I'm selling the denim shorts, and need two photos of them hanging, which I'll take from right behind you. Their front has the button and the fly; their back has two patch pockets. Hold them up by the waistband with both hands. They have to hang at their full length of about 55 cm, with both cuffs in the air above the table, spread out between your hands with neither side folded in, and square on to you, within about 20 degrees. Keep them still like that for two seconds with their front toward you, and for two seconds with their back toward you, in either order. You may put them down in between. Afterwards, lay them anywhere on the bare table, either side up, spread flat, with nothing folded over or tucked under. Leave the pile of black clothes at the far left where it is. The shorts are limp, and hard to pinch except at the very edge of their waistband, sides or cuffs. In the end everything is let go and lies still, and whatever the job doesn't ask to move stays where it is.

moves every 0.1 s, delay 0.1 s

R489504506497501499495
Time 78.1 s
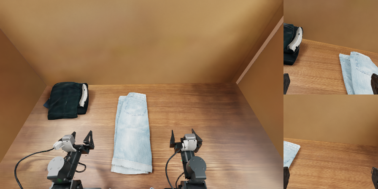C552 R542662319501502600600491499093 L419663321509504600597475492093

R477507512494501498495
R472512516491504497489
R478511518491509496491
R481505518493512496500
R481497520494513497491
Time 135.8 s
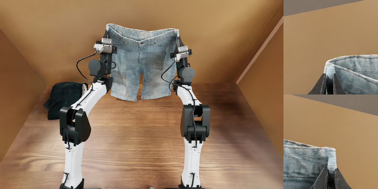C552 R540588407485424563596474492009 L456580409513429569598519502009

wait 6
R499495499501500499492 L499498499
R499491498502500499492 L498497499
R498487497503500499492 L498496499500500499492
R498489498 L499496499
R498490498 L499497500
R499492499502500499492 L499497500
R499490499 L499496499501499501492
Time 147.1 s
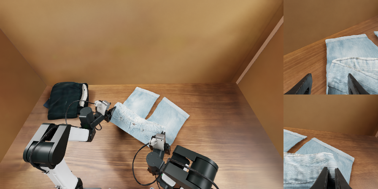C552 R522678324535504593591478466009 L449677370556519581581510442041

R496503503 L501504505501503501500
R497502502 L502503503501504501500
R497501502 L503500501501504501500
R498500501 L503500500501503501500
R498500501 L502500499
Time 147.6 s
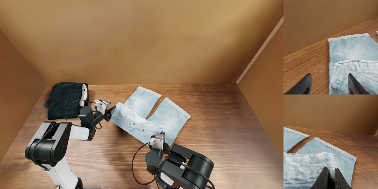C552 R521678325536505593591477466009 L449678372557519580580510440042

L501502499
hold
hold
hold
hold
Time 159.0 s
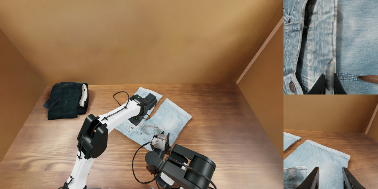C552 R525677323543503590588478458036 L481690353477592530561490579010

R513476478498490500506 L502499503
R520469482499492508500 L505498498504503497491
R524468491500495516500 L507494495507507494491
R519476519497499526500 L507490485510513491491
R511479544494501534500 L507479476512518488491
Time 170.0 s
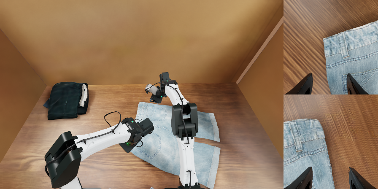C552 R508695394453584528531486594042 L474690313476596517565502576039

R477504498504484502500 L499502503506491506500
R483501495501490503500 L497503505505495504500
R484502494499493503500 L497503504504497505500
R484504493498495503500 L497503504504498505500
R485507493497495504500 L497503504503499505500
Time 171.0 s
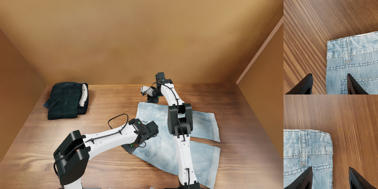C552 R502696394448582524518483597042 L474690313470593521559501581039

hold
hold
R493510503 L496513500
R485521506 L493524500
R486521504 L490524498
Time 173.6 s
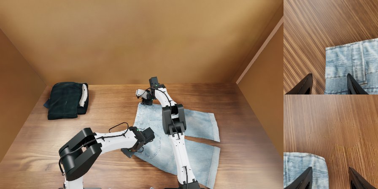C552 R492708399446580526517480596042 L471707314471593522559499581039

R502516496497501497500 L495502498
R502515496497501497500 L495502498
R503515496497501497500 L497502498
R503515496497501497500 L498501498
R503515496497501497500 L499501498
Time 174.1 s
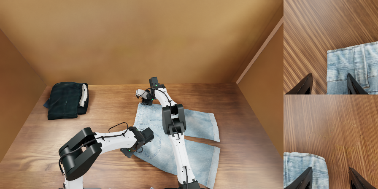C552 R492708399446580526518481596042 L470708314470593522559500581040

R503515496497501497500 L499501498
R502515496497501497500
R502515496497501497500
R503515496497501497500
R503514496497500497500
R503515496497500497500
R502514497498500497500
R502514497498501497500
R503515496498501497500
R503515496497501497500 L501503499
R503515495497500497500 L501506499
R503515496498500497500 L501509499
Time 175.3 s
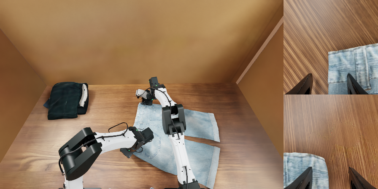C552 R492708399446580526518481596042 L469708314470593521559501581040

R503514496498500497500 L501509498
R503515496497501497500 L499508498
R503515496497501497500 L499508497
R503514496498500497500 L500507497
R503514496498500497500 L500507498
R503515496497500497500 L500507498
R503515496497501497500 L500507498
R503514496498501497500 L500507498
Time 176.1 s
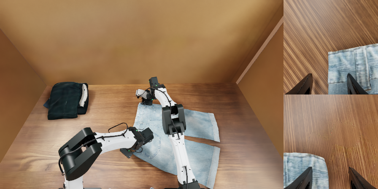C552 R492708399446580526518481597042 L469708314470593522559500581040

R503515496498500497500 L500507498
R503515495498500497500 L500507498
R503515495498500497500 L500507498
R503515495497500497500 L500507498
R503515495497500497500 L500507498
R503513496498500497500 L500507498
R503510496498500497500 L500507498
R503511496498500497460 L500507497498500500460
R503511496498500497460 L500507498498500500460
R505509501500501497483 L499508494496499500486
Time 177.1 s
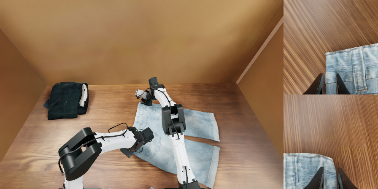C552 R491709398445580524516482597009 L469708315469592524560499580009

R507508500499503497492 L503507496497499499492
R507508500499503497492 L503505496497499499492
R507508500499503497492 L503505496497499499492
R507508500498503497492 L504504496498499499492
R507507500498503497492 L504504496498499499492
R507507500499503497492 L503504496498499498492
R507507500499503497492 L503504496498499499492
R507508500498503497492 L503504496497499499492
R507507500498503497492 L503504496498499499492
R507507500499503497492 L504504496498499499492
R506507500499503497492 L503504496498499499492
R506507500499503497492 L503504496498499498492
R507508500498503497492 L504504496498499498492
R507507500498503497492 L503504496498499499492
R507507500499503497492 L503504496498499499492
R507507500499503497492 L503504496498499499492
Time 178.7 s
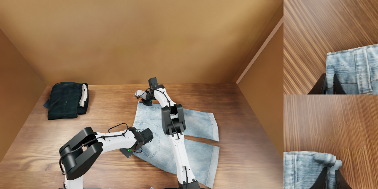C552 R491709398445580524516482597009 L468709315469592523560500580009

R506498504500504501492 L499494501499500502492
R506489508501506505492 L495484506500501506492
R506480512502507508492 L492476512502502509492
R506472514502507511492 L491470516504503511492
R506461517504508515492 L490462521507505513492
R509451522506509517492 L490457526510505514492
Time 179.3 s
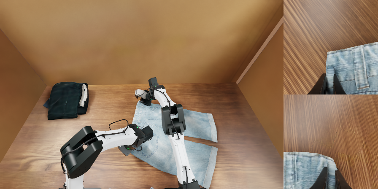C552 R489708399439575526519483597009 L464703317458588522562510578009

R514439525508511520492 L489450532512507516492
R518428527508512523492 L487446535514508518492
R519433522507511517492 L493458529512507512492
R521424522508511518492 L492454531514508513492
R521429519508510513492 L495462525512506510492
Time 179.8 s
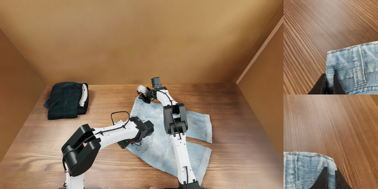C552 R487702405427560534530483594009 L460691324445578530565518574009

R521433516507508510492 L498468522512504507492
R523421520510510513492 L495460527514506510492
R522425519510509512492 L496462525513505509492
R522429516509508509492 L498466523513504506492
R522434513509507505492 L502474517511503503492
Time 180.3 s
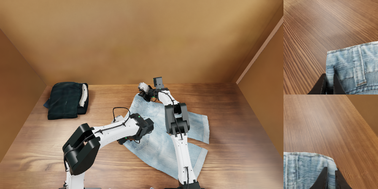C552 R488696407423551538536486592009 L457685328439570535567523571009

R523423518512509511492 L498462524514505508492
R522425517512509510492 L498462524514505507492
R523429515510508508492 L500466522513504505492
R524434512509507505492 L503473517512503502492
R524421517512509510492 L498460524515505507492
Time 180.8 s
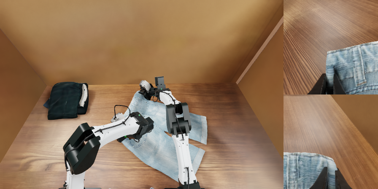C552 R489692409421545542540486590009 L455681331435565539567526569009

R523423516512509510492 L499461523514505507492
R524427514510508508492 L500465521513504505492
R525433511509507504492 L503472517512503502492
R526423514512509510492 L500461523515505507492
R525424514512509509492 L500461522515505506492
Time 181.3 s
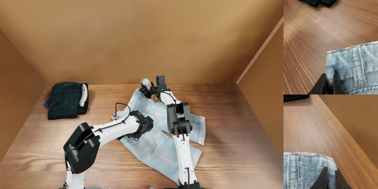C552 R489687411419537547544485588009 L454677333431558544568529568009

R526428512510508507492 L501465520514504504492
R525434509509507505492 L503471516513503501492
R526422512512509510492 L499458522516506506492
R526425512512509510492 L500459521515506506492
R526428510510509507492 L501462519514505504492
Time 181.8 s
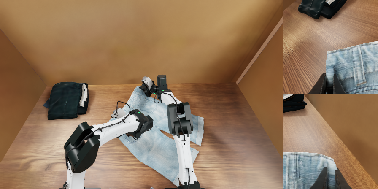C552 R489682413419528551549485586009 L452672337429551549568531567009

R525434508508507504492 L503467515513504501492
R528422507512510509492 L499455518515507505492
R527423507512510509492 L500456518515506504492
R526428506509509507492 L500458516515505503492
R527418505511511510492 L497447518517508505492
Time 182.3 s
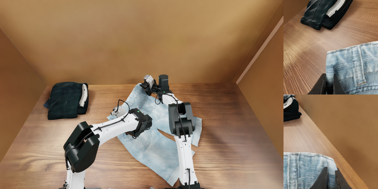C552 R492677414419522555553485584009 L451669339428544553568534565009

R525422505512510509492 L499450517517508504492
R524428505509509507492 L500453514516506502492
R526418499511511509492 L496445513517509505492
R524422498511510508492 L497450512516508503492
R522426499509508507492 L497452509515507502492
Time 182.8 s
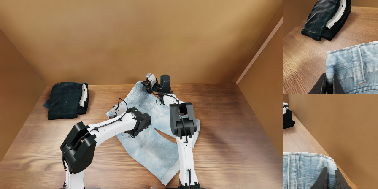C552 R495671414423514562560484578009 L450664342429538560571535562009

R523418495511510510492 L493444510517509506492
R522423496511509509492 L494450509516507505492
R520428496508508508492 L495452507514505505492
R522418489511510509492 L492444506516508506492
R522423489511510508492 L494449506515508504492
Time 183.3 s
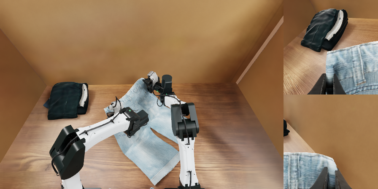C552 R498665413427507568566483573009 L448659345433532567574534558009

R518427491508507508492 L494449502512505505492
R517419484510508510492 L490440502514507509492
R516426486510508508492 L491449502514505506492
R513430487508506508492 L490449497509503508492
R514421478510508509492 L486442496512505508492
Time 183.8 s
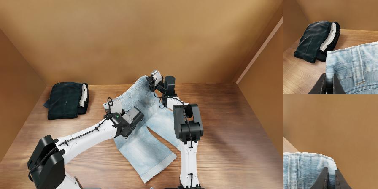C552 R502657411433502574573484566009 L447651346440528575580533551009

R514427480510508507492 L487449496512503506492
R511430482509505507492 L485451491507501509492
R512424474511507508492 L483444492510502508492
R511431477511507506492 L485453493510501506492
R514418464512511506492 L477441486508505508492
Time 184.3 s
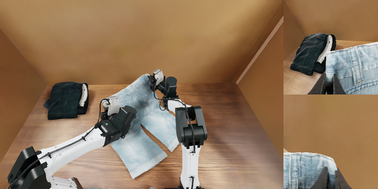C552 R506651406441498581580485558009 L446645348449519584584532544009

R510424469512508505492 L482447487508502505492
R507433475511505504492 L485456488506500503492
R510430468512508505492 L485451489507503502492
R516424453512513505492 L482443487509509500492
R513422457513511505492 L483445487509508499492
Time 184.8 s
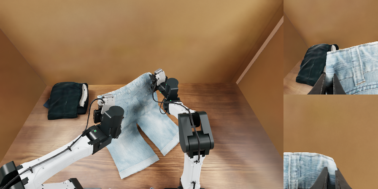C552 R508643398451496587587486548009 L441636346455514588585538537009

R509426469514507504492 L488453489508504498492
R513434465512510503492 L489454490508507498492
R519432452511515504492 L488446490509512499492
R516427455513512503492 L488447488510511497492
R511431467514507503492 L492455489510507496492
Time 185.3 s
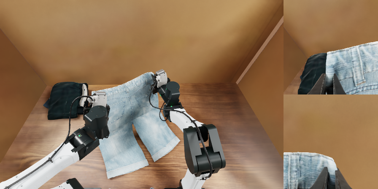C552 R509628386462489592592485536009 L436624344465510593588538529009

R515436463513511503492 L494452490509509497492
R520431451513516504492 L492442490511513498492
R518426453515513504492 L492441489512511497492
R516429464517508504492 L497444489513509495492
R519432460516511504492 L499440489513512497492
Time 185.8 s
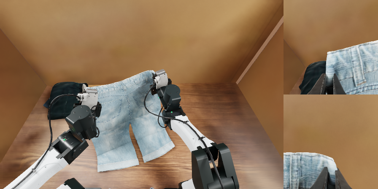C552 R510619377472485595595483526009 L434617343474507596590537521009

R520425449517515505492 L496432489515514499492
R518422451518512505492 L495432488515512498492
R518430461517508505492 L500439486514510497492
R521433458516511505492 L500438486515512498492
R518441462514509504492 L498446487513509498492
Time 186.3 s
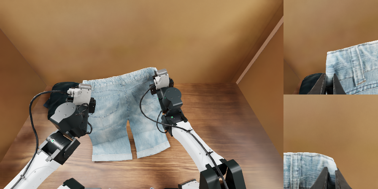C552 R512610370483480597598482513009 L433609344486503599592537512009

R519425450519511505492 L497432485516511499492
R521433457518509505492 L499437483515510498492
R522426449519511505492 L498429482518512499492
R521435457517509505492 L499439482516509498492
R519441462516507505492 L499445481515507498492
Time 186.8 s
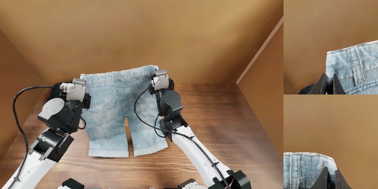C552 R512600361492472596598481502009 L432601346496496600593536505009

R521435459518508505492 L500438481517508498492
R519438461517506505492 L497441481516506498492
R519440463517504505492 L497443480515505498492
R521431456519506505492 L498436480518507498492
R519434459518505505492 L497439480517505498492
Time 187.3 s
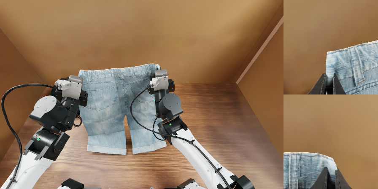C552 R513596358499468595598481495009 L432596346503493600593537500009

R519438461517504505492 L498443480516504498492
R521432459519505505492 L499437479518506498492
R519434460518504505492 L497439479517504497492
R518438462517502505492 L497443478516503497492
R521432458519504505492 L499437477518505497492
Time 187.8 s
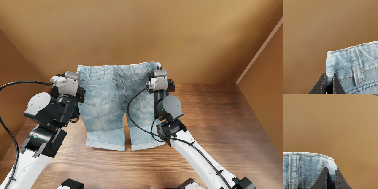C552 R513592355503463593598481489009 L432592347508489599593537497009

R520435459518503505492 L497439478517504497492
R519438461517502505492 L497443477516503497492
R520434457519504505492 L498438476518505497492
R519436458518503505492 L497440476518504497492
R519440461517502505492 L498443476516503497492
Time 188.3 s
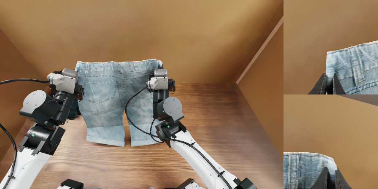C552 R513586352507457590597482484009 L432587348511483598593537496009

R521436457518503505492 L500440476517505497492
R520438458518503505492 L498441476517504497492
R520441460517502505492 L498444475516503497492
R521447464515501505492 L499449473515503497492
R520449465514500505492 L498451474514502497492
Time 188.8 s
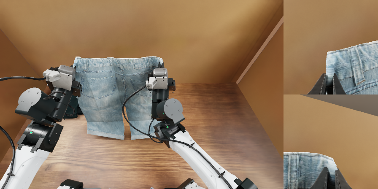C552 R513583350510454588596482480009 L432584348515480597593537494009

R520449465514500505492 L498452474514501497492
R519449465514500505492 L497452474514501496492
R517455468513499504492 L497458476512501497492
R513467475510499504492 L498470480508500497492
R507481485506498502492 L499483488505500498492
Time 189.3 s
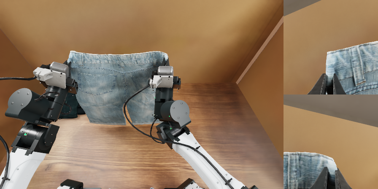C552 R517572343511445583597487478009 L432573343516469594593536496009

R504493494 L498496497
R503499499 L498502502
R503501500 L498503503
R502501500 L498503503
R502501500 L498503503
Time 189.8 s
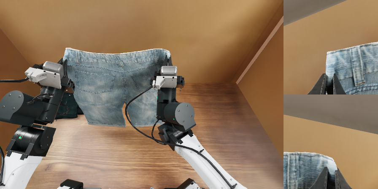C552 R517570341510443582597487479009 L432571341516467593593535497009

R502501501 L499503503
R501502501 L499503503
R500502501 L499503502
R500502501 L499503502
R500502501 L499503502
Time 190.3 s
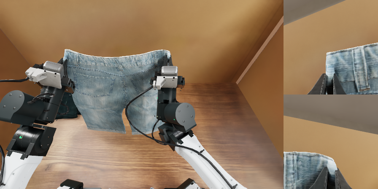C552 R517569341510443582597487480009 L432571342515467593594535497009

L499503501
L499503501
L500503501
L500503501
L500503501
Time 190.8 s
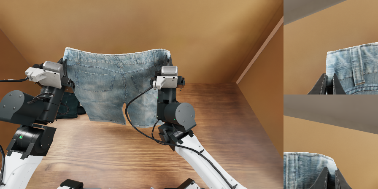C552 R517570341510443582597487480009 L432571342515467593594535497009

L500503501
L500503501
L500502501
L500502501
L500502501
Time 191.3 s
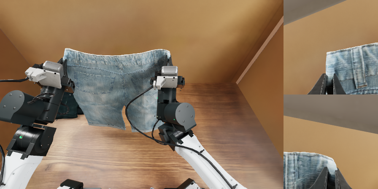C552 R517570341510443582597488480009 L432571342515467593594535497009

L500502501
L500502501
L500502501
hold
hold
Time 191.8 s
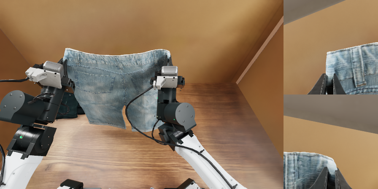C552 R517570341510443582597488480009 L432571342515468593594535497009

hold
hold
hold
hold
hold
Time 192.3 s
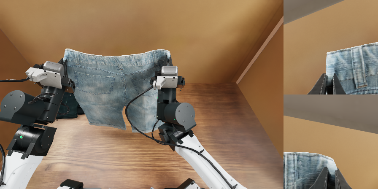C552 R517570341510443582597488480009 L432571342515468593594535497009

hold
hold
hold
hold
hold
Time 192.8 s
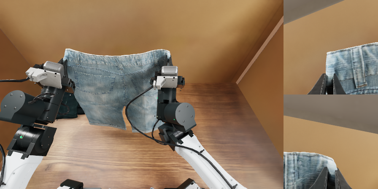C552 R517570341510443582597488480009 L432571342515468593594535497009

hold
hold
hold
hold
hold
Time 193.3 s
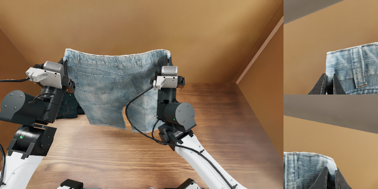C552 R517570341510443582597488480009 L432572342515468593594535497009

hold
hold
hold
hold
hold
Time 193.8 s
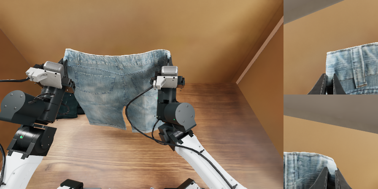C552 R517570341510444582597488480009 L432572342515468593594535497009

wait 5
R503503494495500500492 L503503493495500500492
R506505487491500500492 L506505486490500500492
R513506474487500501492 L509503472486500499492
R516501462486499504492 L511492459487500498492
R519500456485498505492 L511490453487500498492
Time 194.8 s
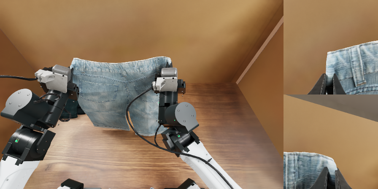C552 R520578337512463592596479479009 L435581337515491598593535489009

R518500458484498506492 L510493455486499498492
R516500465485498505492 L507497462486498498492
R514503471486498505492 L505502469486496497492
R509507492490498505492 L501505490490496496492
R506511511493499505492 L498510510494495496492
